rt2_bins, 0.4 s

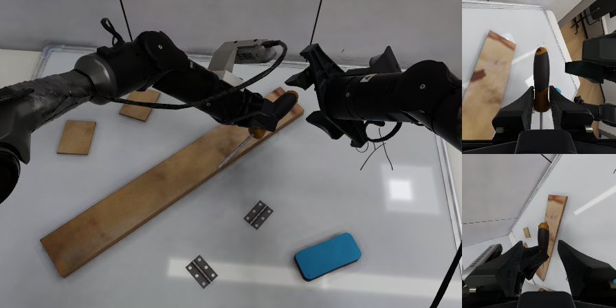R 396 -115 207, 51 48 -72, -45 -56 -70, 63. L 379 -53 161, 7 -72 -69, -47 -63 62, 26. Camera 10 -23 704, 49 3 -87, 6 -100 0

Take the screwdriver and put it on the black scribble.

0 128 128 128 128 128 128 98 129 128 128 128 128 127 255
